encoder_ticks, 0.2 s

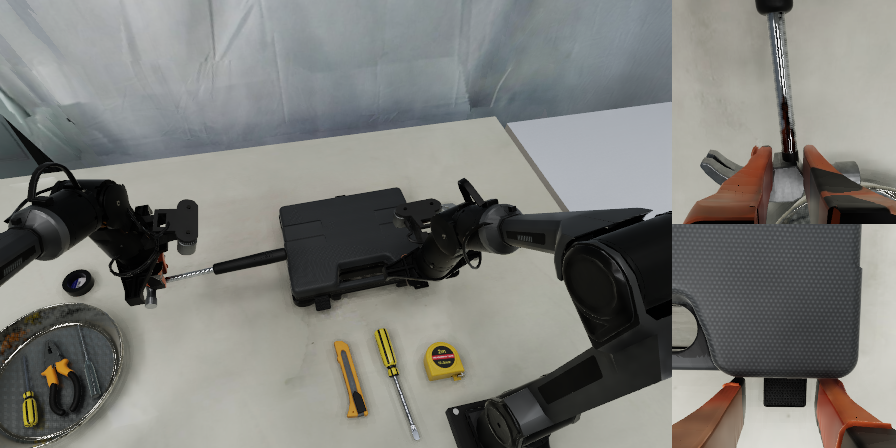R joints 7 89 -35 -6 26 12, 271 -262 57, 25 -1 -97, 3 -100 1, 41. L joints -16 99 -66 -5 56 76, 316 174 128, 1 -5 -100, -100 3 -1, 19. Camera -92 -15 717, 60 -15 -78, -21 -98 2
2132,3063,1646,1979,2348,2187,41,1868,3172,1296,1989,2689,2917,19

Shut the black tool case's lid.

2114,3032,1604,2002,2431,2127,42,1837,3205,1251,1991,2695,2885,0
